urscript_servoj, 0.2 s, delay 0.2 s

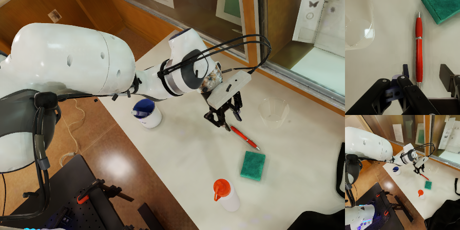R joints -12 55 11 -88 -48 131 -55, 666 -104 53, -5 -42 -91, -99 10 0, 48. Camera 411 -416 730, 18 60 -78, 69 -64 -34
servoj([-0.2064, 0.9637, 0.1976, -1.5357, -0.8341, 2.2788, -0.9626])
rq_move(116)

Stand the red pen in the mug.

servoj([-0.1960, 1.0212, 0.1872, -1.4964, -0.8473, 2.2935, -0.9477])
